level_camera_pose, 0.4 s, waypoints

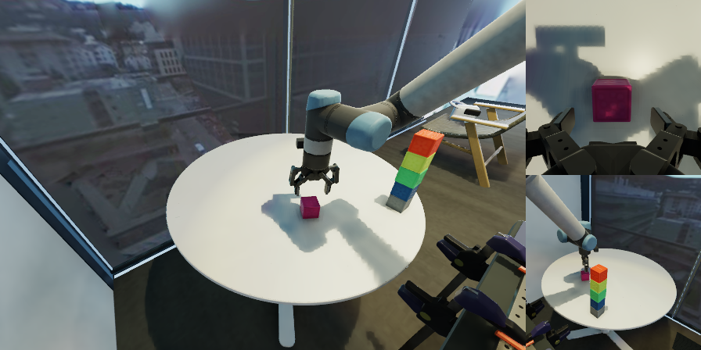R 139 412 490, 0 100 0, 100 0 3, 85. Camera 505, -2 57 82, 100 4 0
R535603373500600500600500503085

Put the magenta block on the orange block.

R534618372500600500600500503085
